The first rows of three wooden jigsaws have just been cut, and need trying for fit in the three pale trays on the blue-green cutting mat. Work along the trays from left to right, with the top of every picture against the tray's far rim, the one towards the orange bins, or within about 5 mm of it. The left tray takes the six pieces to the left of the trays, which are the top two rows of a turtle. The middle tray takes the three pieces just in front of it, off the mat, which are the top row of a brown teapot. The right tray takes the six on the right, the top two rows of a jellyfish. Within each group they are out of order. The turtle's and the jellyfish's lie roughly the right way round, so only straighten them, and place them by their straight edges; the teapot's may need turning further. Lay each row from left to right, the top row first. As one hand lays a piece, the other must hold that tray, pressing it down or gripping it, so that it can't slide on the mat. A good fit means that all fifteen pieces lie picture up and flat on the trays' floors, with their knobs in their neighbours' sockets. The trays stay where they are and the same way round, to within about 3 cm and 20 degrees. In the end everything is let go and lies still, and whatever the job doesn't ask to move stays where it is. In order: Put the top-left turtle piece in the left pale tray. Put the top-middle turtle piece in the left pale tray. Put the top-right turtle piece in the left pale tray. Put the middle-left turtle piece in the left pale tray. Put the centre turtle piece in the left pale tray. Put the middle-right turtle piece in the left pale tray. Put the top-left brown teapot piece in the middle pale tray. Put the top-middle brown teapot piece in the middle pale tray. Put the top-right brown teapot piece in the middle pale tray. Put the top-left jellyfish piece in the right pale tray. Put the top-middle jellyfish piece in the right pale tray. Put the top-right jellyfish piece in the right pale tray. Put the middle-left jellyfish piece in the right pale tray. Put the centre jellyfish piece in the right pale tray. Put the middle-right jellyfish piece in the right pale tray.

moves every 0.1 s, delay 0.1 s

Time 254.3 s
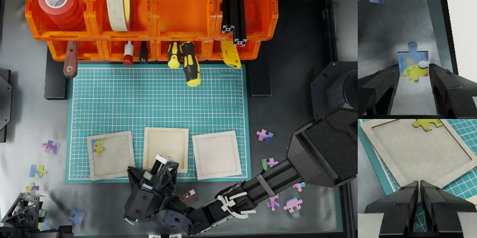C579 R475695256431553550543474587000 L424696224499600500478500402028

R503504497 L499502504
R503504497 L499502503
R503504497 L499499504501500500507
R503504497 L499495504
R503504497 L502491508501498501500
R503504497 L506486511501497500500
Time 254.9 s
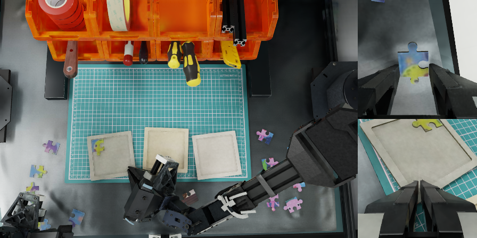C579 R475695256431553550543474587000 L423696225498600501479501402028

R503504497 L515484520501495500500
R503504497 L523484527501493500500
R503504497 L523487527501494500500
R503504497 L524490530501494499500
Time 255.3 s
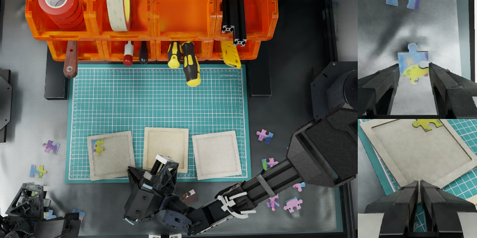C579 R475695256431553550543474587000 L429691232497600502486502401028

R503504497 L524492531501494499500
R503504497 L525493531501494499500
R503504497 L526494532501494500500
R503504497 L526495533502494500500
